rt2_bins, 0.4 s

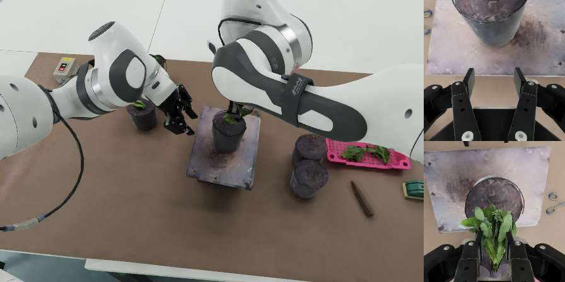R 488 -10 247, 3 -1 -100, 99 -13 3, 26. L 493 114 171, -2 -49 -87, -100 5 0, 56. Camera -10 5 864, 54 6 -84, 9 -100 -1

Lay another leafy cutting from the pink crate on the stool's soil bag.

0 126 134 114 128 128 132 179 128 128 128 128 128 128 93
